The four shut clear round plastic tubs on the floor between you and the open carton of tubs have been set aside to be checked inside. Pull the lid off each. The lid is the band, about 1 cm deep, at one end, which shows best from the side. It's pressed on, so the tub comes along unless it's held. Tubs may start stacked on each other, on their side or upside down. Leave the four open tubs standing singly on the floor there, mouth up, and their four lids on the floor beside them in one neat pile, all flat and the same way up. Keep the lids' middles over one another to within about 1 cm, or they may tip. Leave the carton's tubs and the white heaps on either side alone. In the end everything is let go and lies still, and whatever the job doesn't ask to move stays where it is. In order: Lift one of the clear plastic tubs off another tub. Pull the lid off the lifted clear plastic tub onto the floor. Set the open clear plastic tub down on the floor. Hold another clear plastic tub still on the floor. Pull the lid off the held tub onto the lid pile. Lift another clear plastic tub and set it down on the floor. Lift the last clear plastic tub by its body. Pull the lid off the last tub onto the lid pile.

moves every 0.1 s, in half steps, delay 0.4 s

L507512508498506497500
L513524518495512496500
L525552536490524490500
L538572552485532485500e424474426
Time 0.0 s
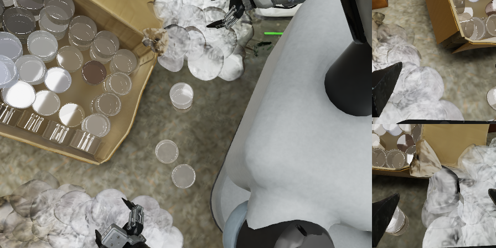C576 R513679388420559511516504599102e647626328 L442679238438560551563499578102e577629179

L548590565480540484500e396476416
L556604572477546483500
L555606574477548483500
L554604575476548486500
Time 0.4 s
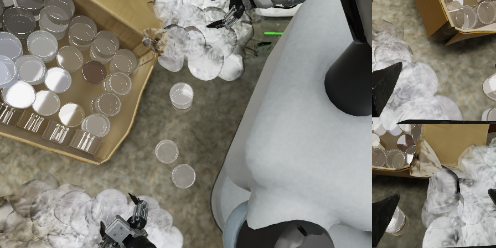C576 R513679388420559511516504599102e647626328 L446688245450567555574500567102e567628172

L554602575474548490500e332522482
L556604576474548490500e332534507
L555604574473550492500
L552602576472548495500
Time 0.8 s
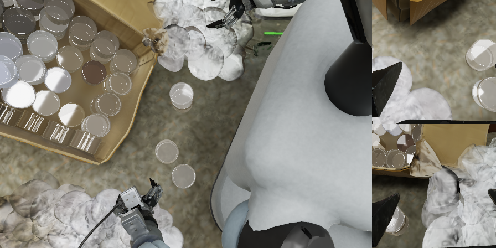C576 R513679388420559511516504599102e647626328 L458709259477581554592500539102e540628161

L544594562477544499500e227450573
L526564529476530502500e262428574
L525578520471534505500e261432618
L516578505469532506500e296440623
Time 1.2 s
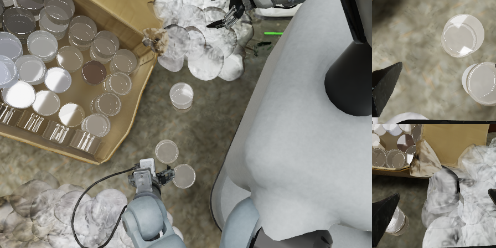C576 R513679388420559511516504599102e647626328 L468727273496590544599499510102e511633163

L509574495470530508500e333450623
L490552483478520510500e390460587
L481524479488510507500e451474539
L489506488
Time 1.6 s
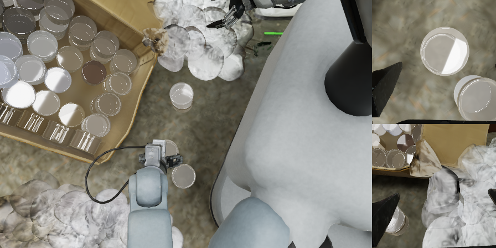C576 R513679388420559511516504599102e647626328 L476736285505592538600497493102e479629173

hold
hold
hold
hold
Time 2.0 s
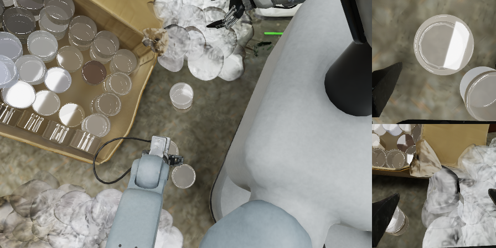C576 R513679388420559511516504599102e647626328 L476744284505596527599499483102e461624187

L499518503
L499532507
L500560512
Re510482517 L500580516
Re512476521 L500574512e489532550
R501502497 L499558507e488520544
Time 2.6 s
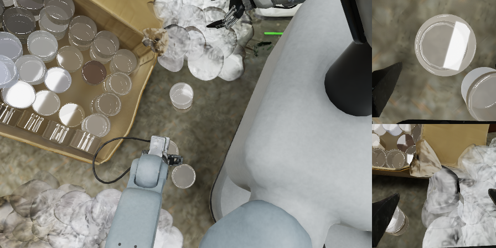C576 R513679388420559511516504599102e647625328 L475747285506596527599499483102e461626189

L496538505
L496528505
Re507482517 L499514503499500503477
Re507482517 L502506499499500503477
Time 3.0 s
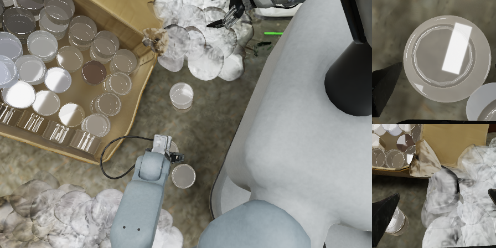C576 R513679388420559511516503599102e648624330 L476759288506596528599499483102e460631196

L502502499500500500484e494496506
L503500501500500500488e494496506
L502502499500500500488
L503500501500500500488
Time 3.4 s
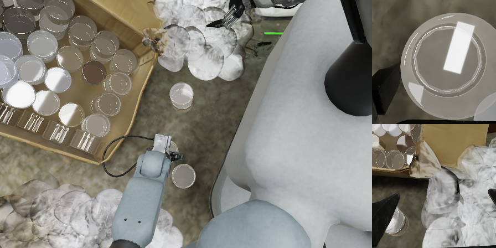C576 R513679388420559511516504599102e649622331 L475763289505596527599500483092e459633199

hold
hold
L502492499
L502484499
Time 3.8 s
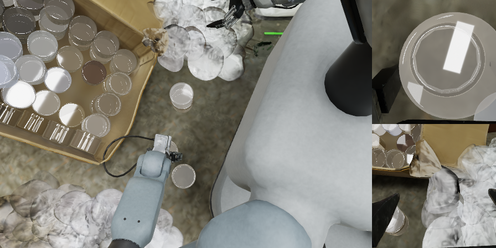C576 R513679388420559511517504599102e649622332 L475763289504596527599500483092e459633200

R500498488500494504500 L505460504506502499490
R502496478502488508500e511472503 L505440509512502498490e488458475
R508496457504476516500e514464501 L521414518531504494490e498442444
R509492438504466523500 L535398526548508491490
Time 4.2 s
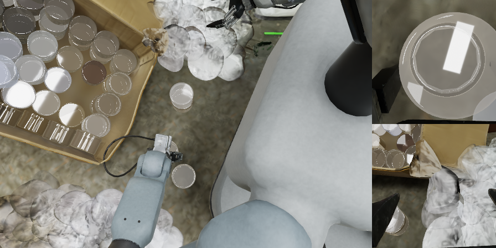C576 R513679388420559511517504599102e649621332 L476763289505596527599500483092e459632199

R513496433499462523500 L546392520553508489490
R513494433500462525500 L548388524555508488490
R511492434499462526500 L548388524556508485490
R509492431494462526500 L547388522555510483490e541480447
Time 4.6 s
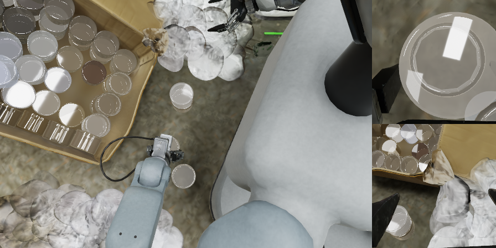C576 R512675379412547498498501600102e651617333 L479747293509588547598501480092e460623189

R508490433491462525500 L544390521555510483490e538492461
R508490432489460525500 L536390523556506485490
R506490433487460526500 L535394522555506483490
R506490433486460524500 L539396520554508481490
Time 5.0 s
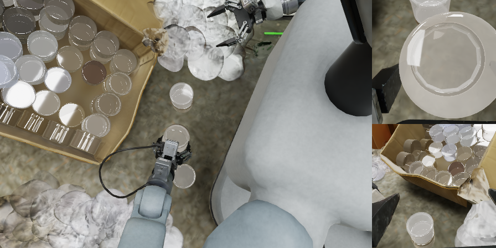C576 R514672363409528470469499595102e650617338 L490722299522559577596500473092e466615177

R505490431482460521500 L536396523554508481490
R505488431482460521500 L537394525554508481490e593588478
R505488431479458521500 L537394525553508480490e684636461
R504486429479458519500e440542577 L532374524561504475490e747668478
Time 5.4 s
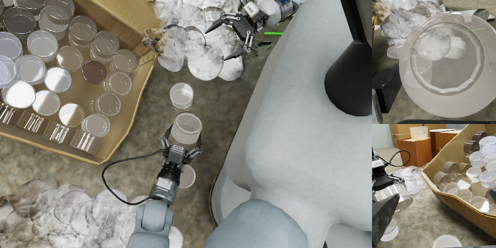C576 R516669350417510446445499584102e647623347 L498701304531524592595500468092e471617173

R501488433479460516500e436538575 L524366519566502474490e743660508
R506490433477460513500 L516370507565498473490e724640535
R502492451483472510500 L499410498547492478490e666594538
R499496469488482507500e458512544 L494456501524492486490e590546530
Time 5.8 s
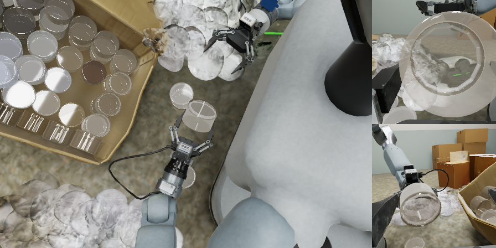C576 R517665335437488424423499564102e637632359 L508682310541491591591499459092e482630173

R501500486495490503500e477496536 L494484501509498495490
R502504495 L494494501
L495498498
L496498500
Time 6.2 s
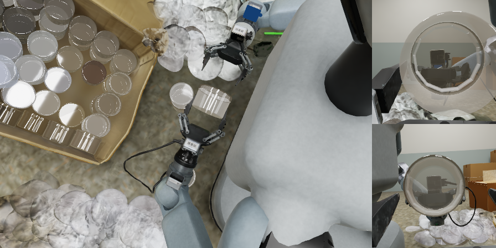C576 R518662323458472414410499544102e627640370 L514662312538454580590500457092e514652178

L496498500
L496498500
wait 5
R494492485
R488486470
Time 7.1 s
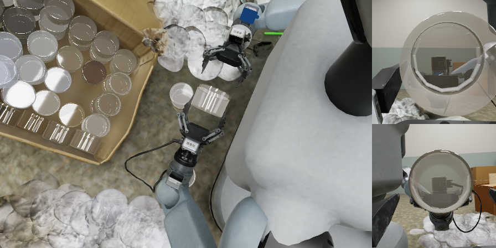C576 R518662322461470413409499541102e624639373 L513660312537451579591500458092e517654179

R485478458 Le537510509
R484478451e498496505 Le546514513
R486480459e497494511
R492486470
R497492486501500502481
R500494496500500500481 Le528508509
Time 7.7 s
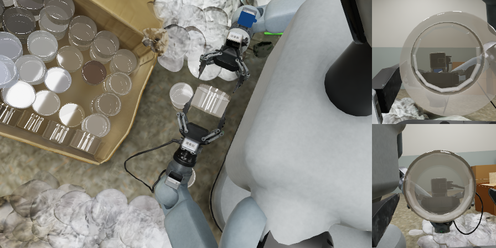C576 R515660315460471413409500542102e624640373 L513660312537451579591500458092e519655180

R501496497498500501486 Le527508508
R501498497498500501491
R502498499500500500491
R502498499500500500491
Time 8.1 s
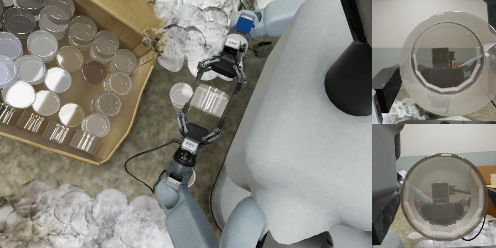C576 R514659311460471413409499542095e623640374 L512660312537451579591500458092e521656181

hold
hold
hold
hold
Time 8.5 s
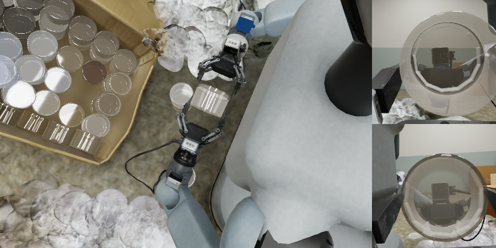C576 R514659311460471413409500542093e623640374 L513660312537451579591500458092e524656181

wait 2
L500500500498500501514
L502500499500500500511
L502500499500500500508
hold
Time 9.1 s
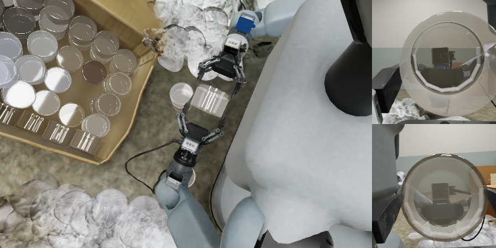C576 R514658311460471413409499542093e624640374 L513660312537451579591500458092e524656182

hold
hold
hold
R497510499507500496490 L500512500493500504500
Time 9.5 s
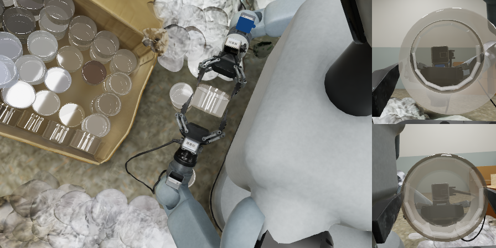C576 R514658311460471413409499542093e624639374 L513660312537452579591500458101e524656181

R499520498513500495490 L500522500488500507500
R501530497524500489490 L498538501476500511500
R498542497534500483490 L498550501468500516500e521482479
R500544496537500484490 L499552498466500517500e528484480
R499542494535498485490 L494548501468498516500
R500542491537498484490 L497550499467498519500
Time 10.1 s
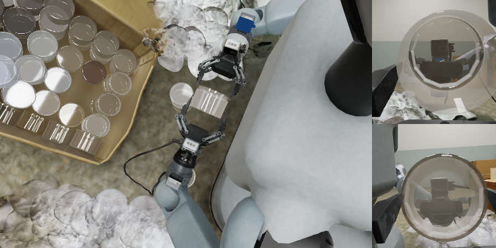C576 R513663311459482411409500542093e624636376 L513666313539462584591500458101e525654179

R498544492537500484490 L497552499467500519500
R500542491535500485490 L499550498468500516500
R500544491535498485490 L497550499466500517500
R499544489537498484490 L499550498466500517500
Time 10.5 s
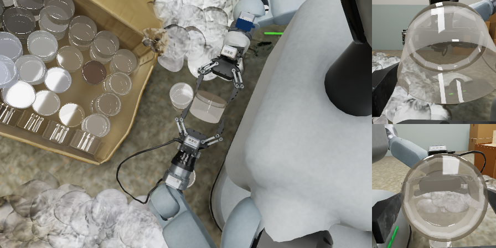C576 R513674310458513410409500542093e626629381 L513679313542491590591500458101e526650174

R496544489535498485490 L500548500469500518500e501496497
R497542486535498485490 L500550500468500516500e501502502
R495544487535498485490 L499548503468500516500
R496542484535498485490 L499548503467502519500
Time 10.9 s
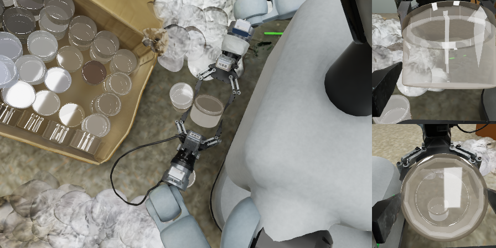C576 R513684310461539416409500542093e625625385 L513690312542516590591499458101e524647171

R493544483535498485490 L501548502468502516500
R492544482533498486490 L499546503468500516500
R492544482533498486490 L500546504469500518500
R496534484524498489490 L504530507477502513500
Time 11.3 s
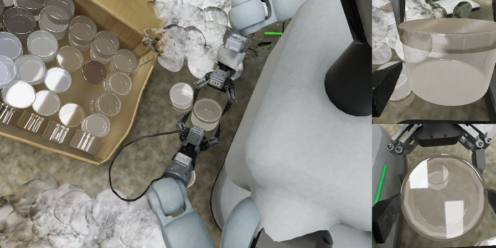C576 R512697309470568433409501542093e618631387 L512705311537548580591500458101e523647172

R496520484515498494490e507596377 L504520507486502508500
R497510490507502496490e516560406 L501508506493500504478
R499500489 L503498505498500501478
R499500503 L502496503500502500484
